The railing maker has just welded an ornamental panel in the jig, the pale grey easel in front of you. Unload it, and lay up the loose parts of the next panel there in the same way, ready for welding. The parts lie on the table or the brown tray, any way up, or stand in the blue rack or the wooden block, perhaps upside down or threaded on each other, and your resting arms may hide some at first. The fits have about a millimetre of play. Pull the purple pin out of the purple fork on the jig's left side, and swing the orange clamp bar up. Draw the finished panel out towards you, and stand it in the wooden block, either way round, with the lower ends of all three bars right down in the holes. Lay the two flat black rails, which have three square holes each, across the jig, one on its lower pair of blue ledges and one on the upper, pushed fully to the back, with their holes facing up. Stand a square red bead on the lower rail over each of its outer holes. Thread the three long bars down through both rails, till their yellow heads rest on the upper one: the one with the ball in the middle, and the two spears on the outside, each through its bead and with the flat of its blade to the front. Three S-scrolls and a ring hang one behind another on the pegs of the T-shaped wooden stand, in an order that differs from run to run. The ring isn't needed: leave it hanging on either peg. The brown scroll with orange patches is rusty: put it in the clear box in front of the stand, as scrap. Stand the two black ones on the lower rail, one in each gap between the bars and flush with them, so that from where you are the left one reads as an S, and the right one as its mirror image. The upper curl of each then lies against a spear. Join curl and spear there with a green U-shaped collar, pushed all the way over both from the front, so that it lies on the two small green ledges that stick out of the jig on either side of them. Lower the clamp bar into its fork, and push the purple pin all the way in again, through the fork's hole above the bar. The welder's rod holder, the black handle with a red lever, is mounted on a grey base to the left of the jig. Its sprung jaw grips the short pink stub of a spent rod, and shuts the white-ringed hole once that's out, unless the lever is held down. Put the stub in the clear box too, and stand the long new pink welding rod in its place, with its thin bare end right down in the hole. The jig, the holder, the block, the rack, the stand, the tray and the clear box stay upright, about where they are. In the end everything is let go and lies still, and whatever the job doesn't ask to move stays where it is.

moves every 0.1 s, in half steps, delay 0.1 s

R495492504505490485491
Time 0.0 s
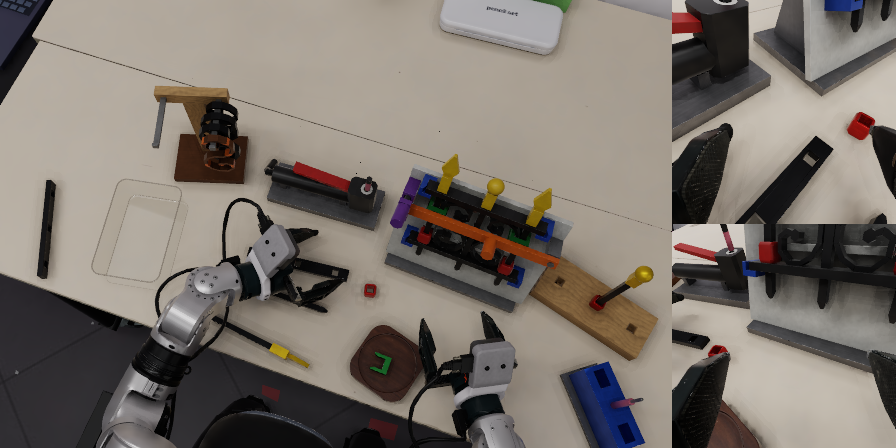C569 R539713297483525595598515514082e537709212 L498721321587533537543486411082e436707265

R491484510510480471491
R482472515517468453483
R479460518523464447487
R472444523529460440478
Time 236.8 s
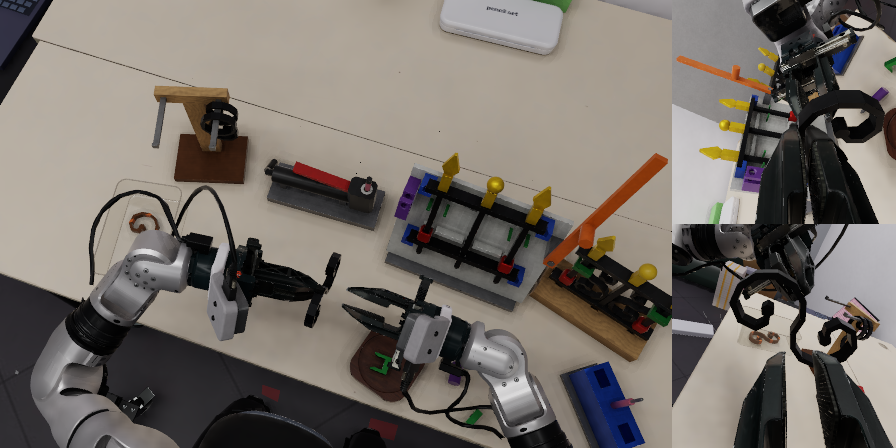C569 R501683296407499536534459585016e560687236 L496677297597515482477580445003e421690275

R481504505
R481502505
R479500506501498497500
R484500504
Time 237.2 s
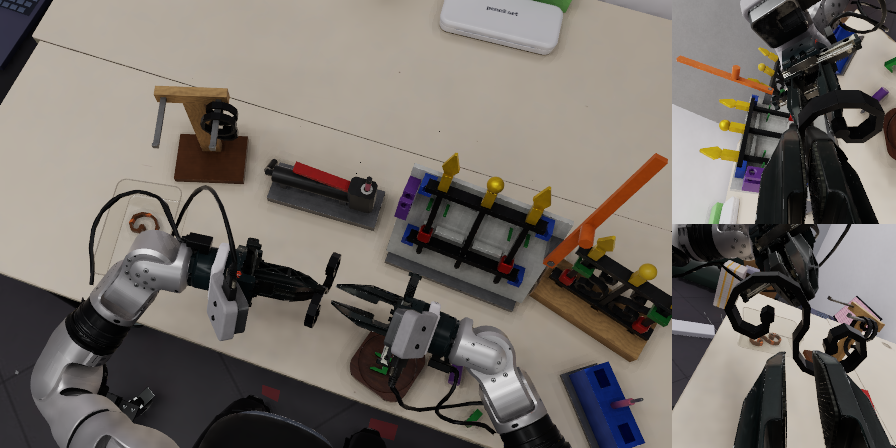C569 R498683297407499536533460585016e560688238 L496677297597515481477580445003e421690275

R484502504
R484504504
R486502503
R490500502
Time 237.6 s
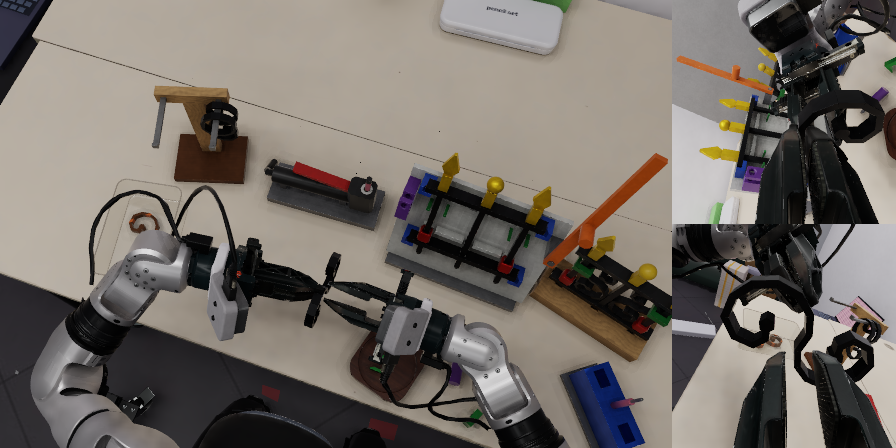C569 R497684298407500536533460585016e559688239 L496677297597515481477580445003e421690275

R494500500
R496500500501498497483
R496500500499498498483
R496500500500498500495
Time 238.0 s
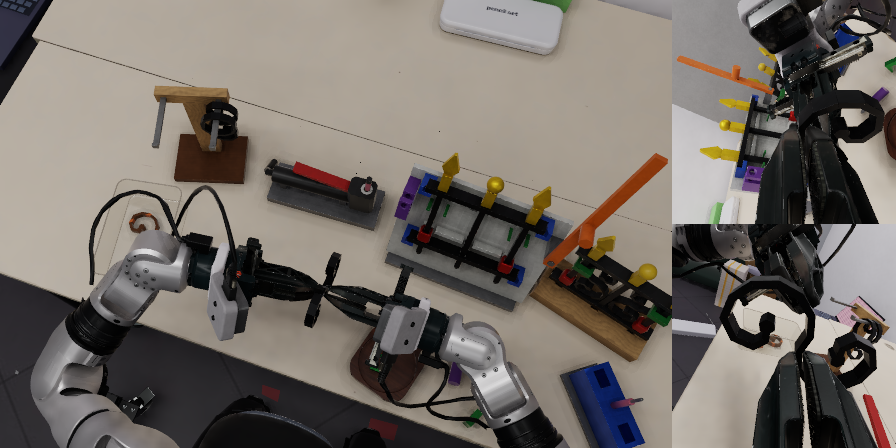C569 R496684298407500536533460585004e559688240 L496676297597514482478580445003e421690275

hold
R496500500
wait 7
L501500497500500500514
L499500498500500500512
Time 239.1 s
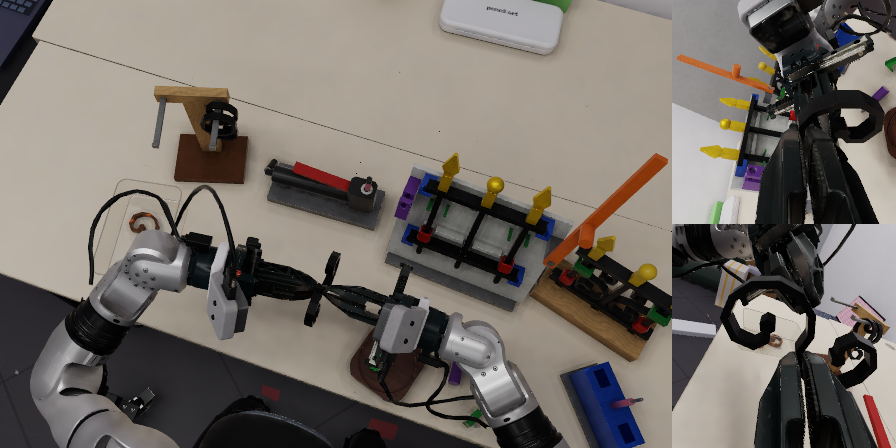C569 R496684298407500536533460586004e559688240 L496677297597515482478580445006e421690275

L500500500500500500508
hold
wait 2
L482500504
L464498507
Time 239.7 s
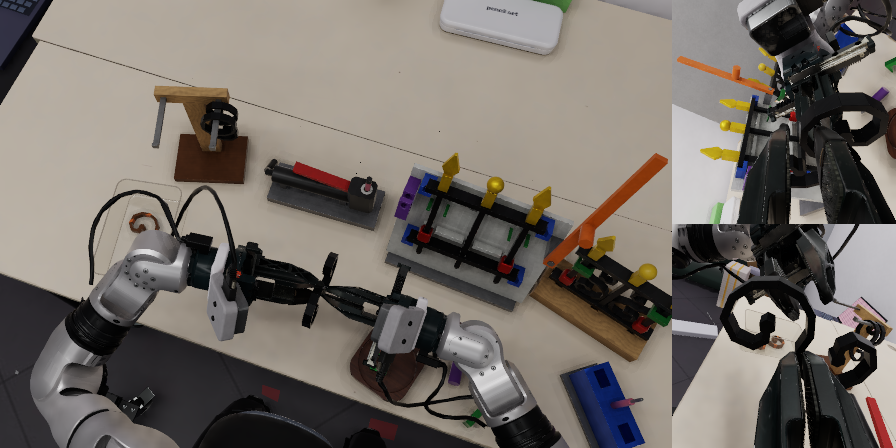C569 R496684298406500535532460586004e559688240 L496677297597515481477580445014e420689274

L452494509
L450490510
R526506512493516509497 L469490507
R547510523486532520497 L486494503
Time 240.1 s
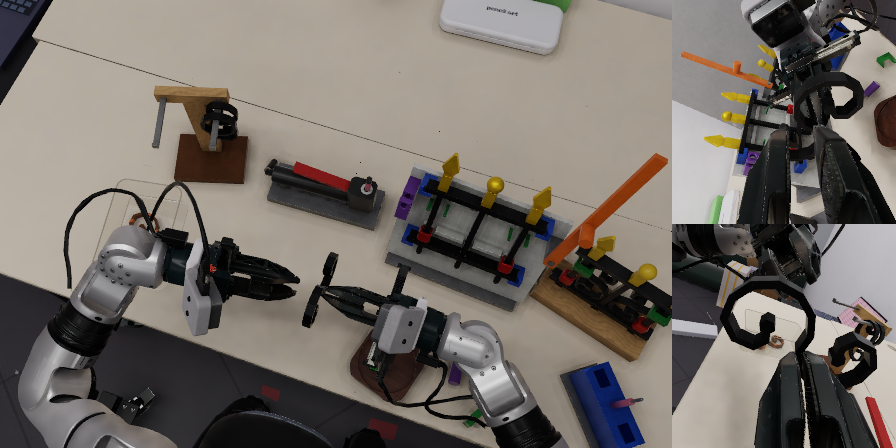C569 R497684299407500537534461585004e559689238 L488676298597515482477580445014e418688272

R574522532477548530497 L496498501
R587526538473554536497
R601538535466560540497
R605544531463562544497
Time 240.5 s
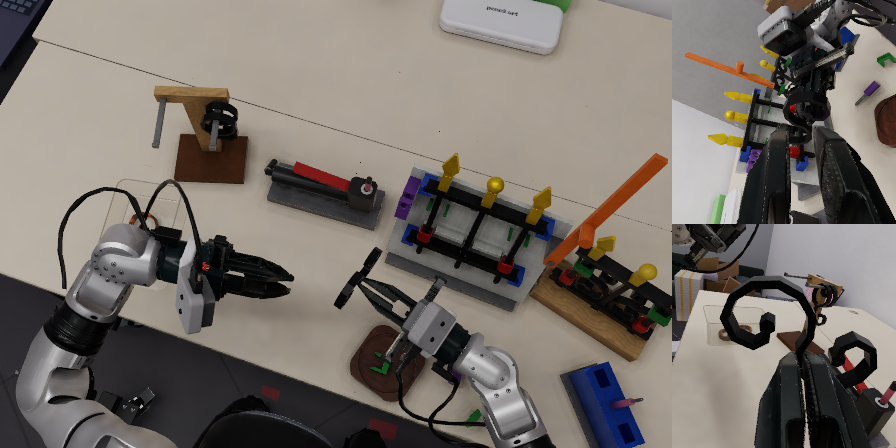C569 R511690304424493565565484574004e559691230 L488675298597514482478580445014e418688272

R601538525465564549497
R589524520470562552497
R573510513474562557497
R564502511478560561497
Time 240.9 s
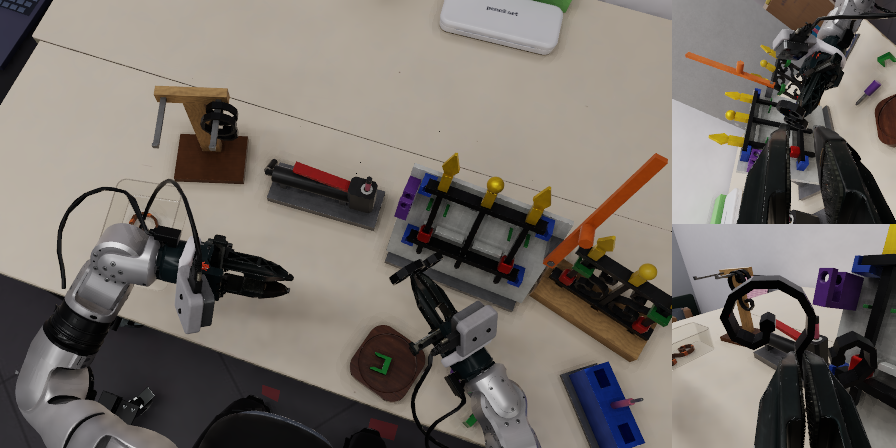C569 R528696308459491591588520542004e557695222 L488675298597514482478580445014e418688272

R557498509481560563497e464540477
R553498506481560563497e459544487
R548496503482558562497
R544498503482558562497
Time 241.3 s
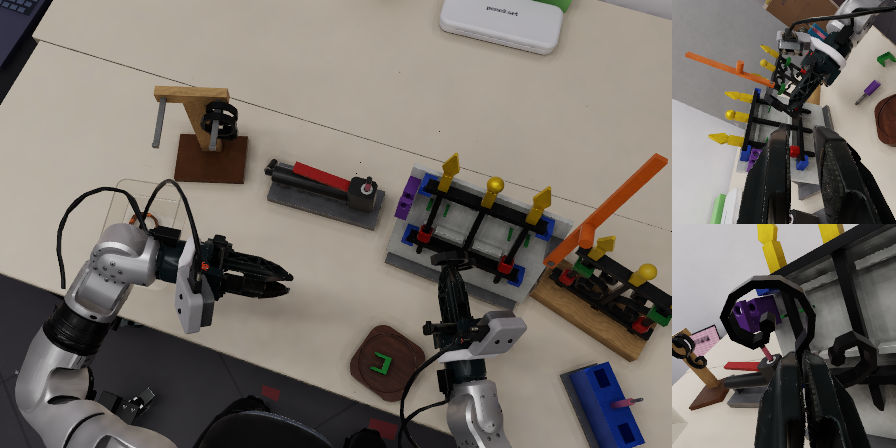C569 R538695310499493600583556505004e551702220 L488675298597514482478580445014e418688272

R539502501482554562497
R533500498484552559497
R528502500485542552497
R520504503488536543497
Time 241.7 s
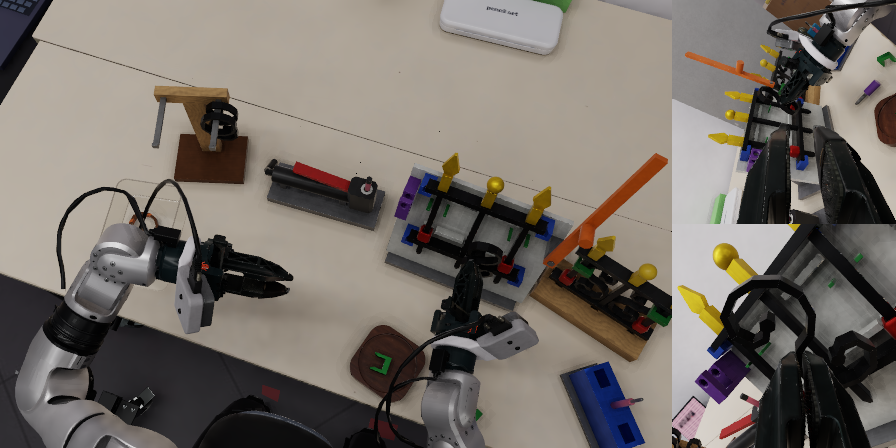C569 R544694311532508595553581475003e543707226 L488675298597514482478580445014e418688272

R515512512492520524497
R512518521495508510497
R508518516
R495510508
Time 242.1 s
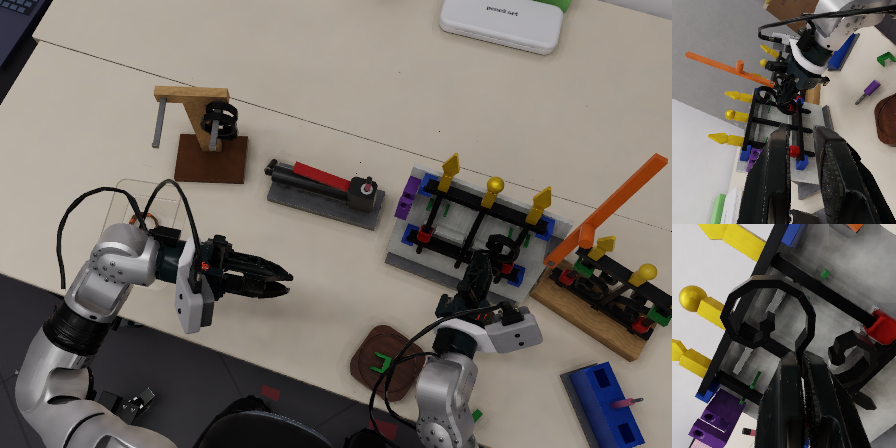C569 R548696314540515590541585468003e540708231 L488675298597514482478580445014e418688272

R490504502
R488502502
R488502502
R488502502
R487502500
R487502500
R487502500
R488502502
R487502500
R490502502
R490502502
R490502502
R490502502
R490502502
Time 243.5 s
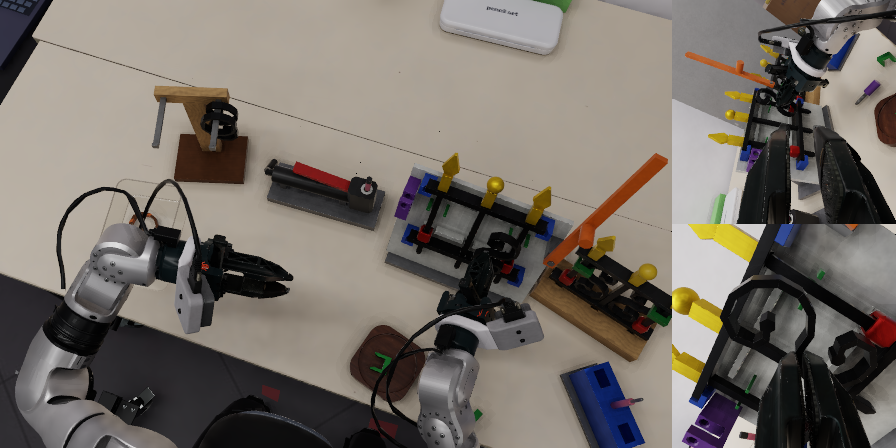C569 R548696314539515591541585468003e540708231 L488675298597514482478580445014e418688272

R492502501
R494502500
R494502500
R494502500
R494502500
R494502500
R496502500
R496502500
R496502500
R496504500
R496506500498498501497
R496506501
R497506503
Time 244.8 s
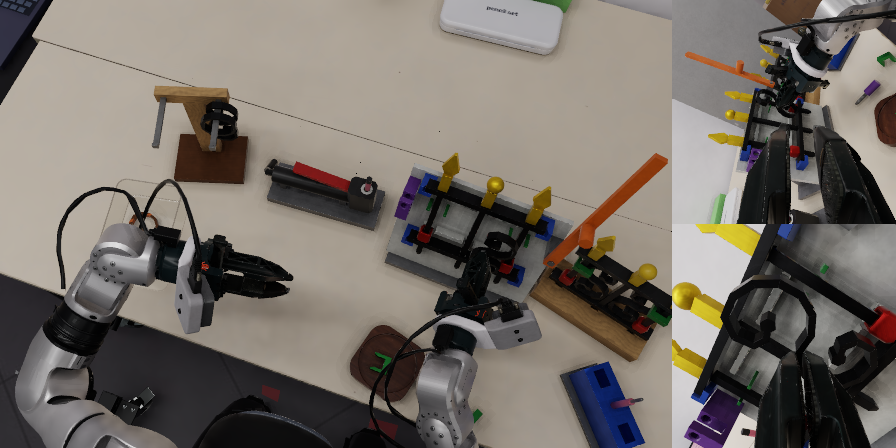C569 R547696314539515591541585468003e540708231 L488675298597514482478580445014e418688272

R499506503
R498504501
hold
hold
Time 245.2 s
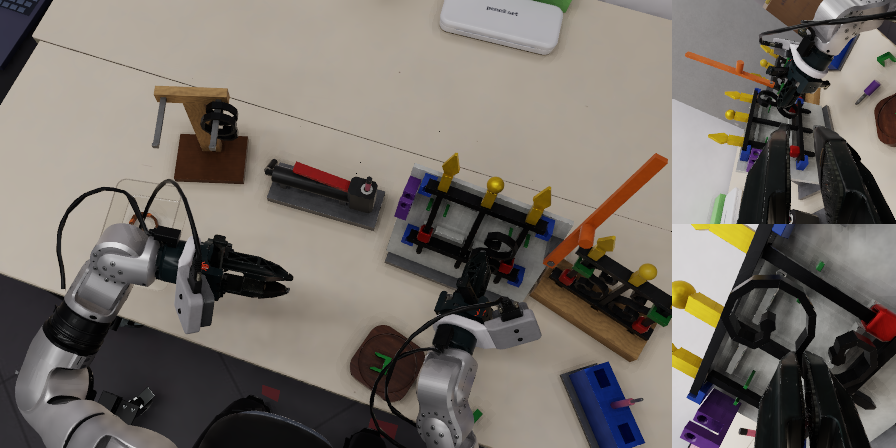C569 R547697314538516591541585468004e540708232 L488675298597514482478580445014e418688272

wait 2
R498500501
R499500503
R500502506
R502502510
R504504511
R504504511
R504506511
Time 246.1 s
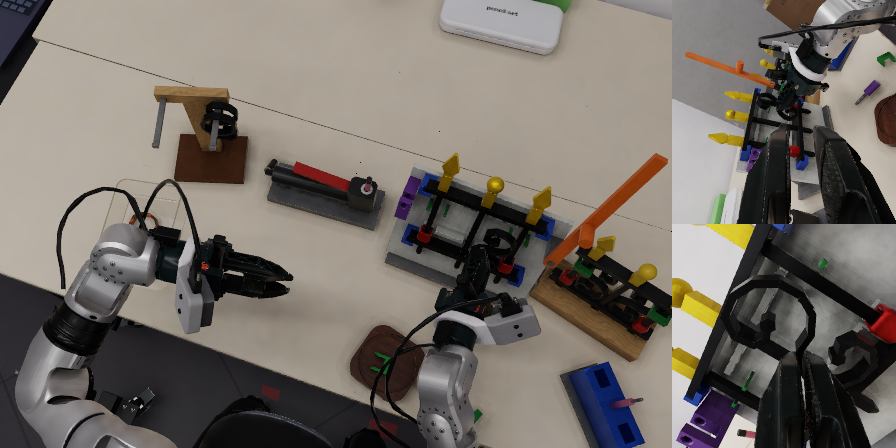C569 R548697316538516591542585468004e540708232 L488675298597514482478580445014e418688272

R506508511
R505504507
R503502503
hold
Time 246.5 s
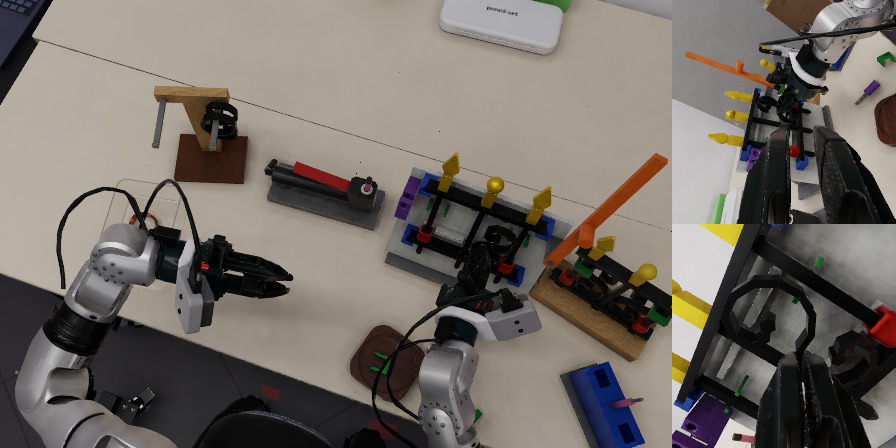C569 R548698317538516591542585467004e540708233 L488675298597514482478580445014e418688272

hold
R503500501498500501497
R504500500497500499497
R505502502493498498497
R505502502490498497497
R502502506489498498497
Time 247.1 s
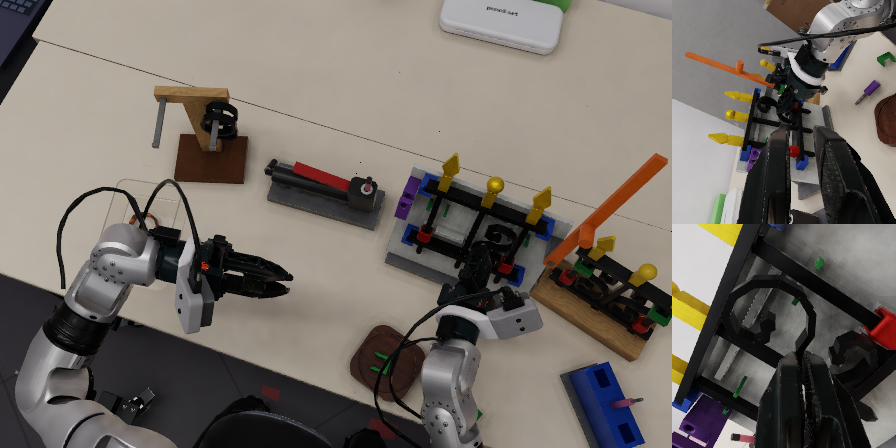C569 R549699318537518591543584466004e541707234 L488675298597514482478580445014e418688272

R501502504489500498497
R501502504489500498497
R501504504489500498497
R501502504490500502497
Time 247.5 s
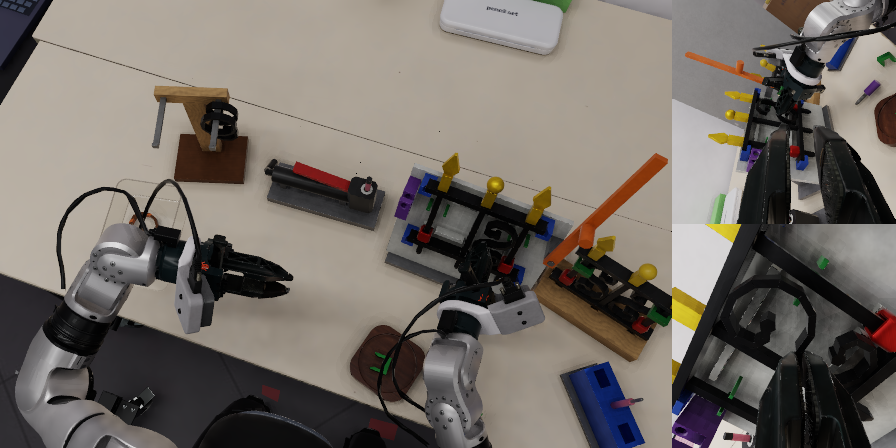C569 R549699318537524590544581461004e542706236 L488675298597514482478580445014e418688272

R502502506491500503497
R504502505491500505497
R504502505491502505497
R504502505492502507497
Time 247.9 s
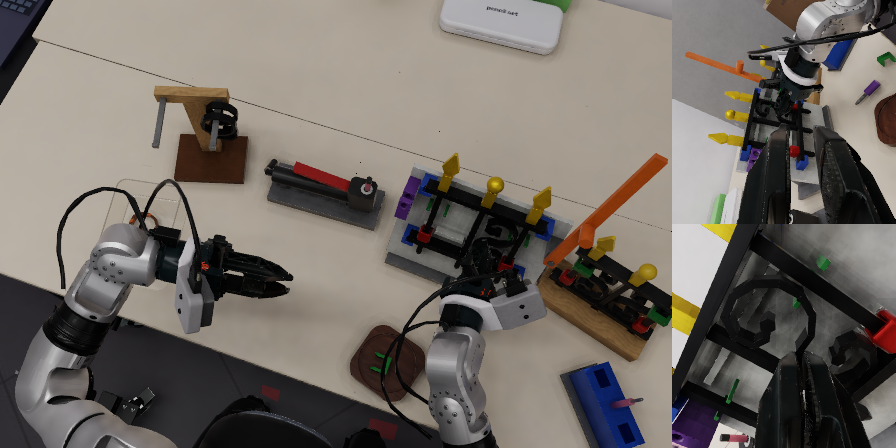C569 R549699319536529589542580457004e543705238 L488675298597514482478580445014e418688272

R502502506495502508497
R501502504495502510497
R501500504497504510497
R503500503498504507497
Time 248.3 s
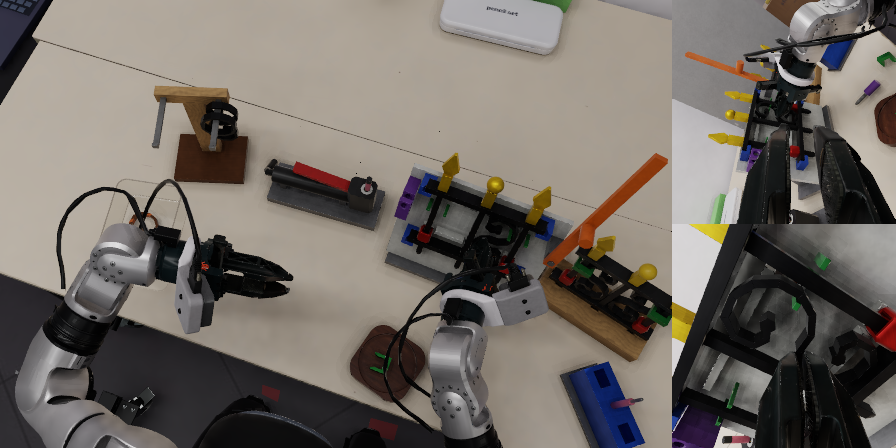C569 R549699320536533587537581454004e543705239 L488675298597514482478580445014e418688272

hold
hold
R500500500
hold
hold
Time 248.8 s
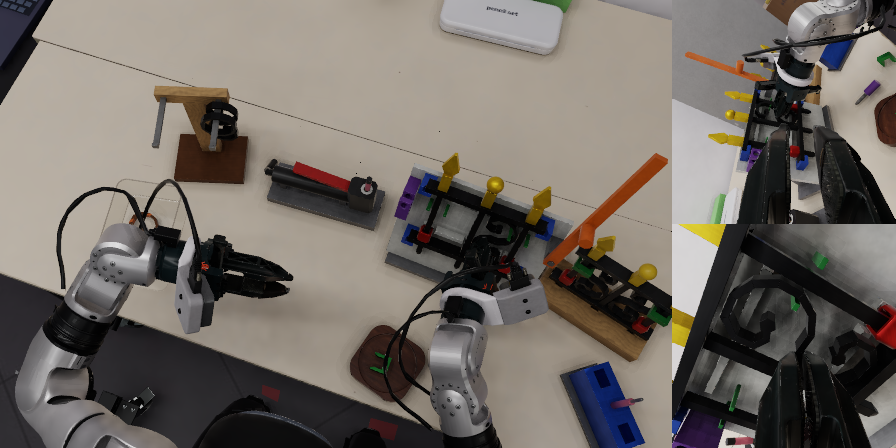C569 R549699320536534587535581454004e543705240 L488675298597514482478580445014e418688272

hold
R500500500500500500514 L491512529506482504500
R500500500500500500508 L482522560511466507500
R500498500 L473536593521444511512
R500496500 L467540608526432512512
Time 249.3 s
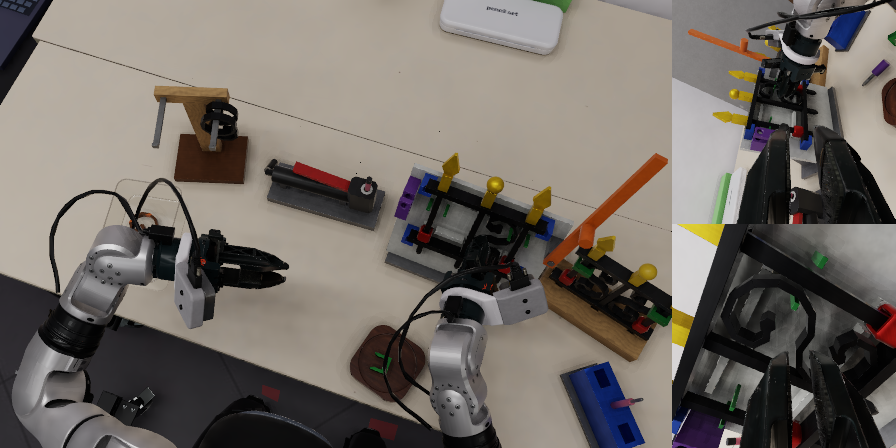C569 R549699320536534587535582454011e543705239 L485679306598518499484582445020e417689270

R497494486499500498500 L457544620530424512527
R491490471 L451538627536420510521
R486486462 L434528633545422507531
R485486461 L420518634551426507522
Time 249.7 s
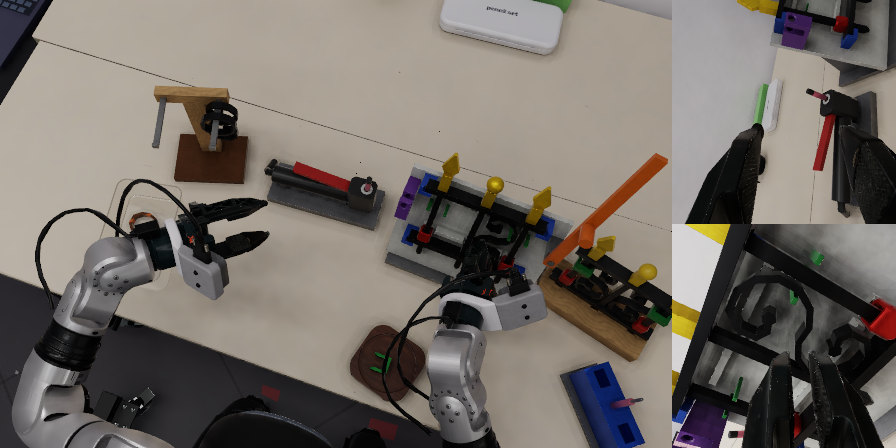C569 R547698316536534587535582454011e543705238 L477686328586519547503591459056e417692266

R491488476 L405522625555436510514
R496492489 L402528611552444515500
L415536587544454520500
L428542569536462523500
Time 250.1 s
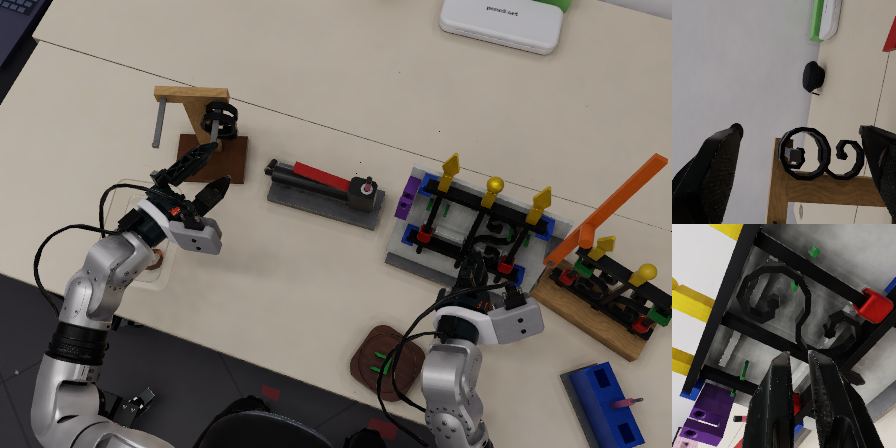C569 R546697313536534587535581454011e543706237 L459691349561504579507599490070e420696266

L461532538521478516500
L487516516510492509500
L503502503
L505496502
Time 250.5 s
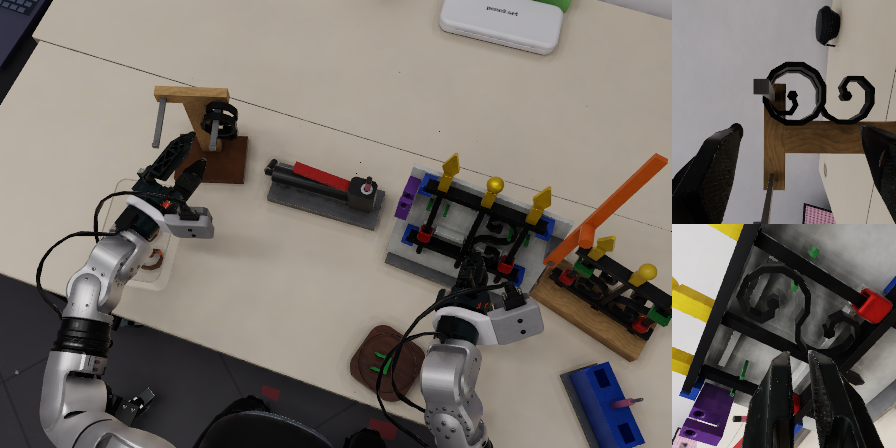C569 R546697313536534587535581454011e543706237 L453695353553501585500600498070e421696267

L506494500
L506494500
L506494500
L506494500
L506494500
L506494500
L506494500
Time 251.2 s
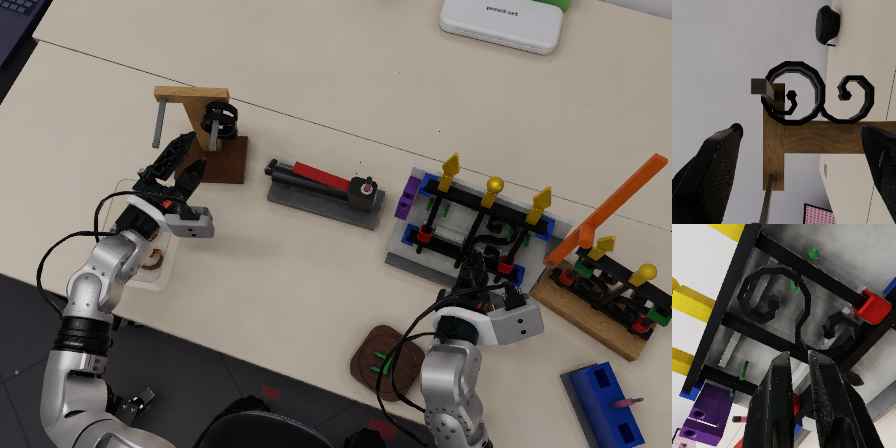C569 R546696313536534587535581454011e543706237 L454695354553501585500600499070e422696268

L504496499
L504496499
L502496499
hold
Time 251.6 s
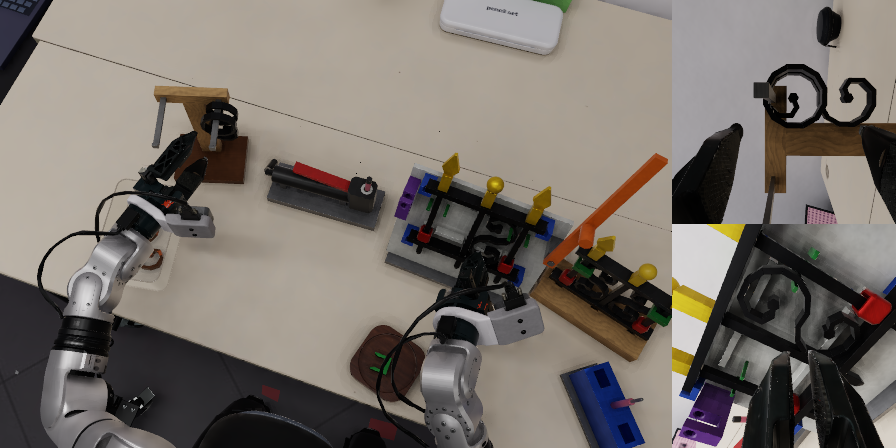C569 R546696313536534587535581454011e543706237 L454695353554501584500600499070e422696269

hold
L510496511
L518496521
L515500522
L511508519
L511508517
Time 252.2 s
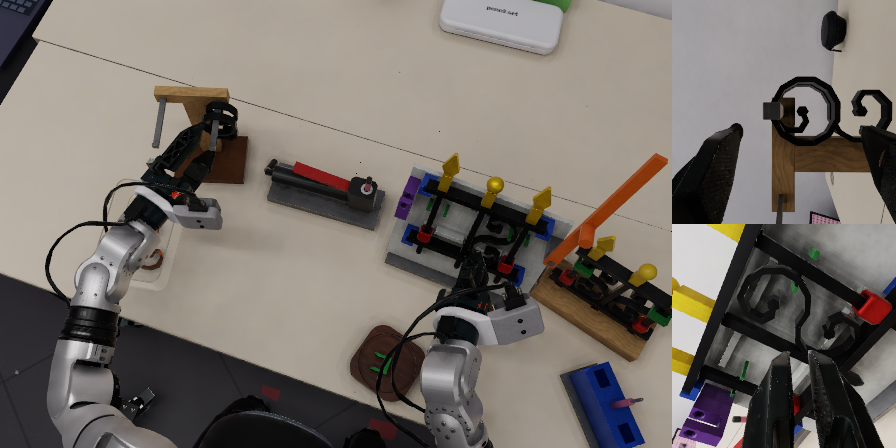C569 R546696313536534587535581454011e543706237 L457694357555500584500600500070e424696271

L511504517
L509504514
L508504510
L508504510
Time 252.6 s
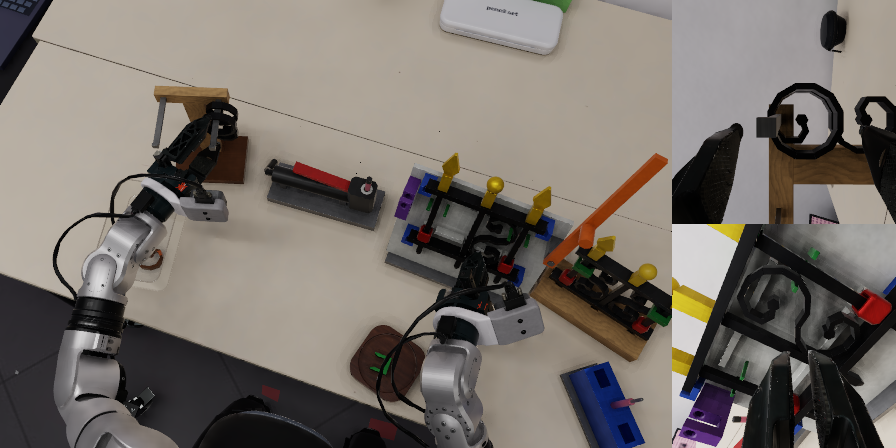C569 R546696313536534587535581454011e543706237 L459694359555501584499600500070e425695274

L509502514
L509502512
L505504507
L503504503
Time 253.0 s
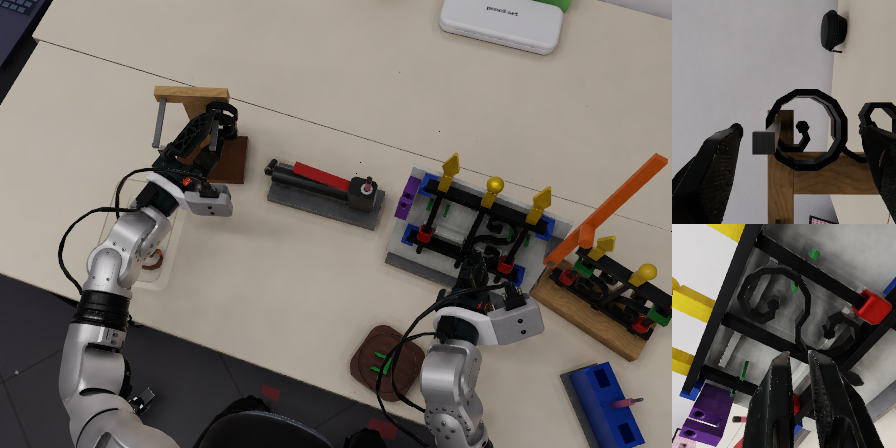C569 R546696313536534587535581454011e543706237 L460694361554501584499600500070e426695275

L504500500500502500468
L504498500500502500467
L503500501500502500481
L503498501502500499491
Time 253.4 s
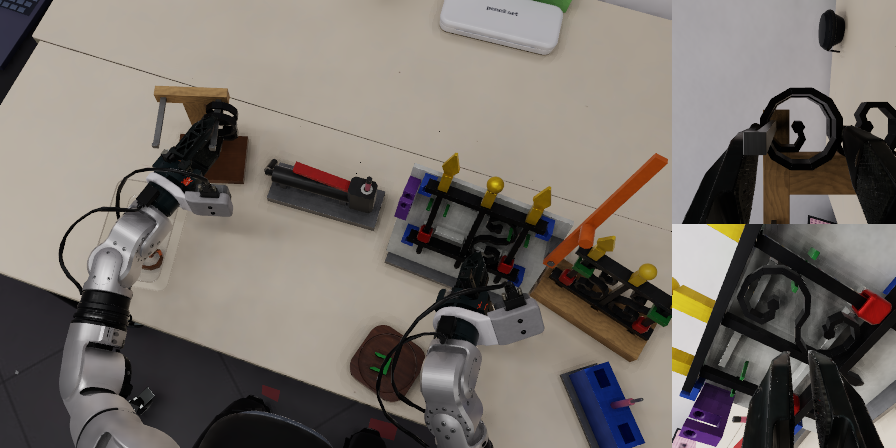C569 R546696313536534587535581454011e543706237 L460695361554501584499600499047e427695276

L503498501502500499491
L503498501502500499491
hold
hold
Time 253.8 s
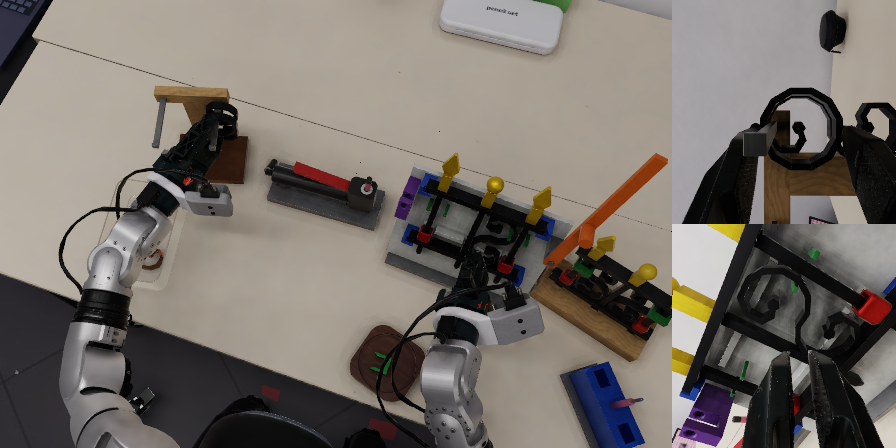C569 R546696313536534587535581454011e543706237 L460694361555500584499600500047e427695276

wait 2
L500490500
L498480501
L498474501
L496470501
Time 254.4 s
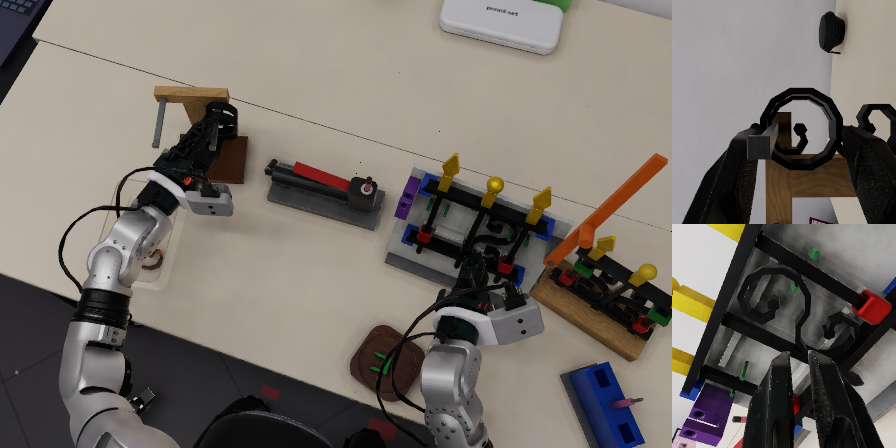C569 R546696313536534587535581454011e543706237 L460693361555501583499600500047e426695275

L496482482
L496494461499498498490
L496496448
L498488448
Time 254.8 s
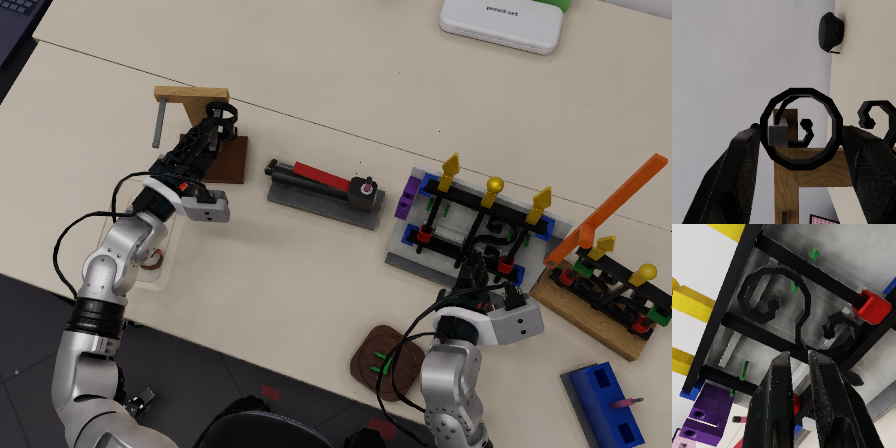C569 R546696313536534587535581454011e543706237 L459693356554502584498600498047e424696271

L498486449
L500486449
L500490449
L498490448
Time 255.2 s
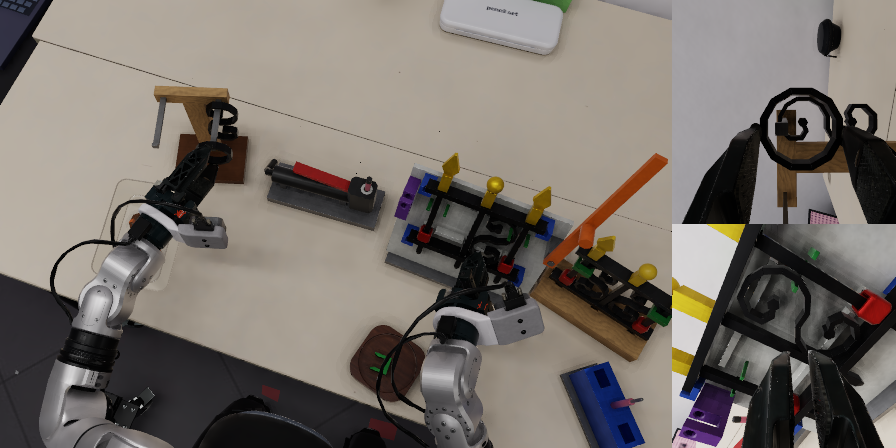C569 R546696313536534587535581454011e543706237 L459692347554502584499600499047e420698263

L483492459502500510490
L466492472502500523490
L444496487503500544490
L428500495503500554490
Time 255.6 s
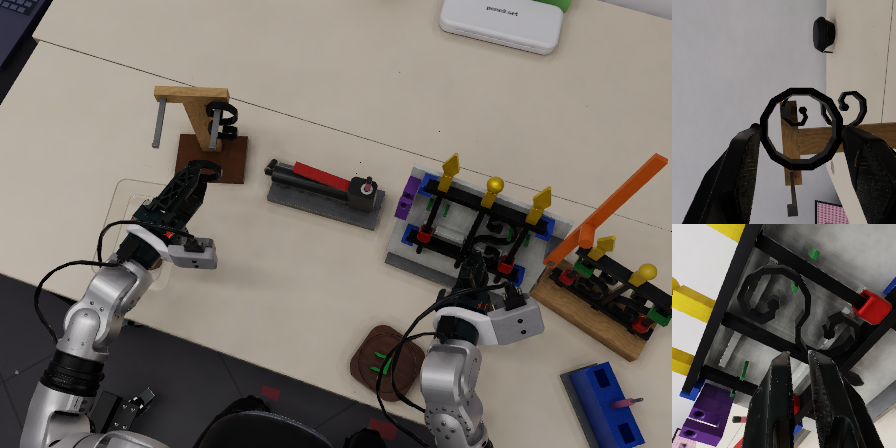C569 R546696313536534587535581454011e543706237 L454691341554508584485599500047e415694257

L420502502503498559490
L417502505504496558490
L441500520504496539490
L462498535502496523490
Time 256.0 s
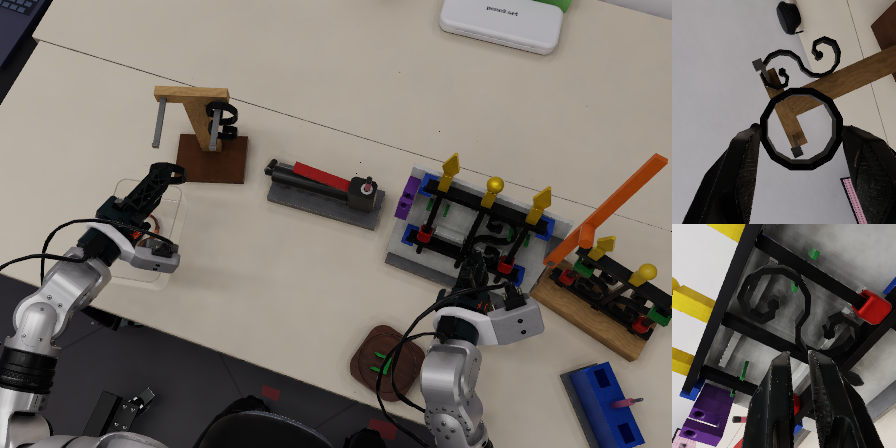C569 R546696313536534587535581454011e543706237 L443691342549523584453588503047e410685258

L479500548501496508490
L486510548498496505490
L488514549497496503490
L486514550495496504490
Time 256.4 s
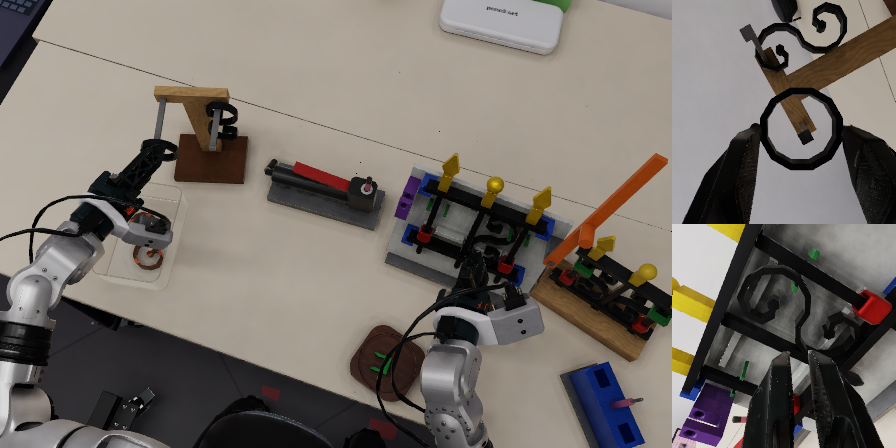C569 R546696313536534587535581454011e543706237 L442689351549522584451587505047e411682265

L487526533495496504490
L486536514494496502490
L487528500
L490510502
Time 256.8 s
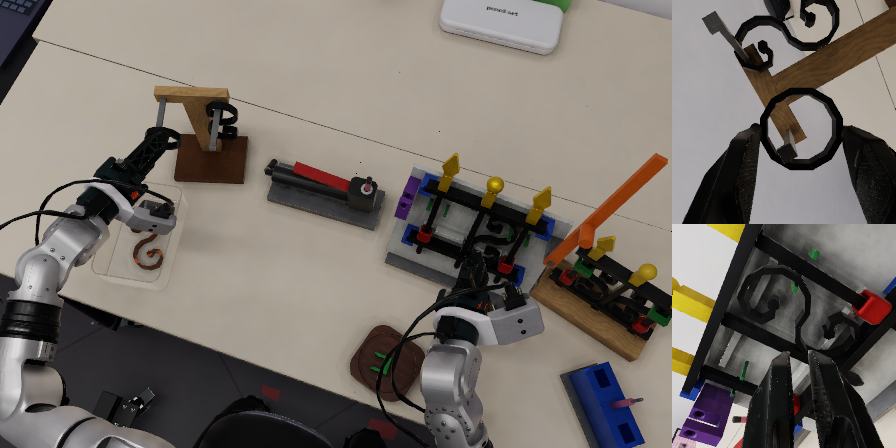C569 R546696313536534587535581454011e543706237 L442694354548525584450587503047e413682269

L490502502
L490502502
L490500502
L490500502
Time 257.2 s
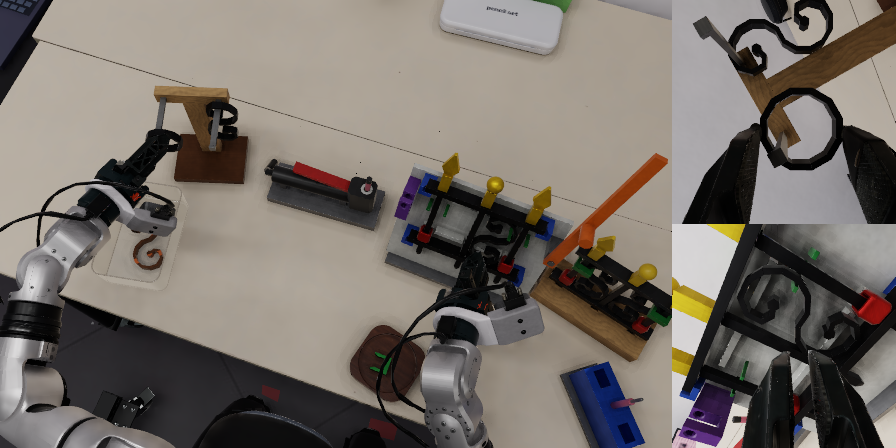C569 R546696313536534587535581454011e543706237 L442694354548525584450587503047e413682269

L490500502
L492500501
L492500501
L492498501
L494498500
L494498500
L494498500
L494498502
L494498502
L494498500
L494498500
L494498502
L494498502
L494498502
L494498500
L494498502
L494498502
L494498502
L496498500
L496498500
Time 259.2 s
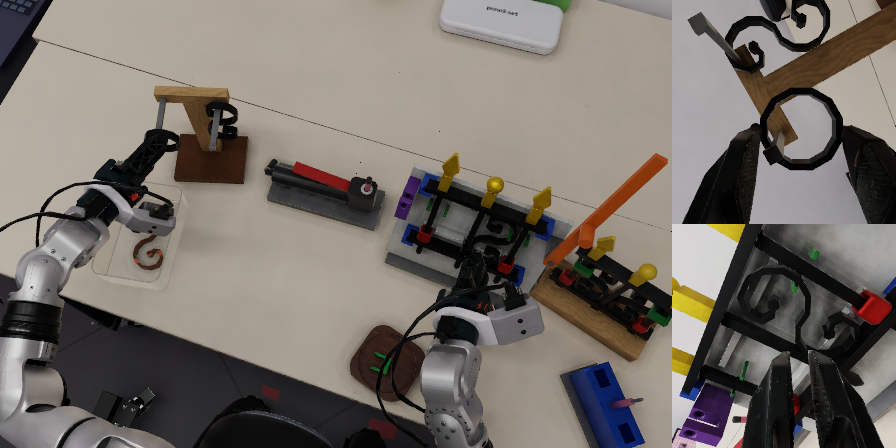C569 R546696313536534587535581454011e543706237 L441694355548525584450587502047e413682269

L496496501
L496496501
L496496501
L496496501
L496496501
L496498501501498502523
L496496501501498502523
L496496501501498502515
hold
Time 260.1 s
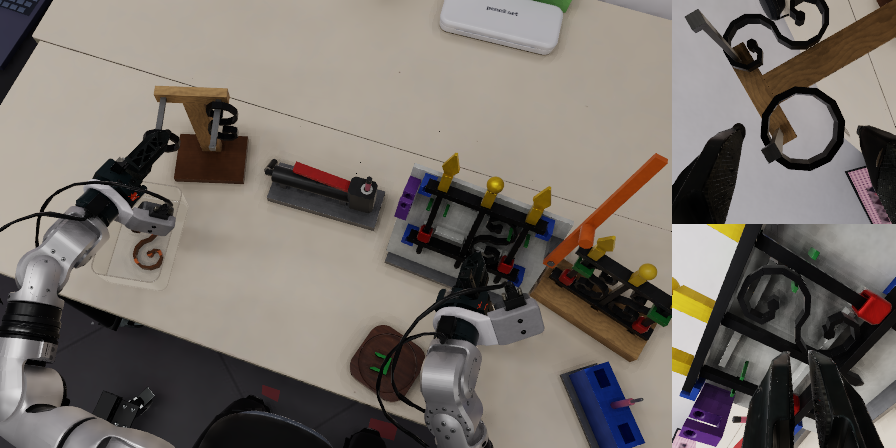C569 R546696313536534587535581454011e543706237 L441694355547525585450586502068e413682269

hold
hold
hold
L489494483
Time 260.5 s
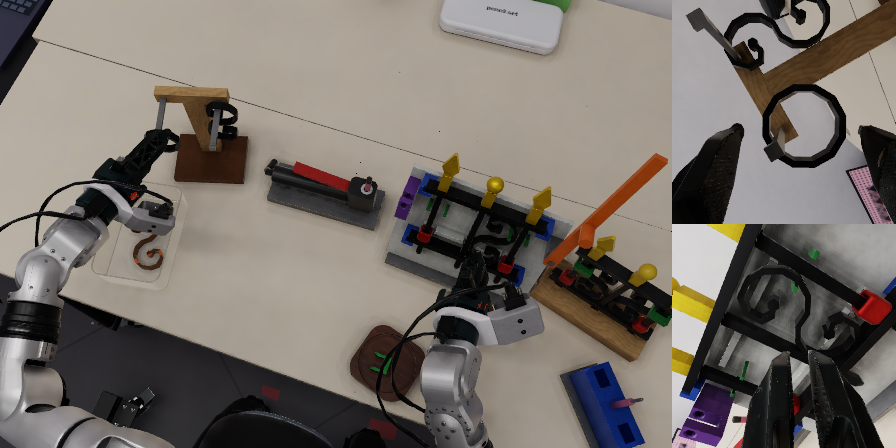C569 R546696313536534587535581454011e543706237 L441694355547525585450586502069e412682268

L481490466
L487480458498504490500
L497470463499506479500
L508466469494508462490
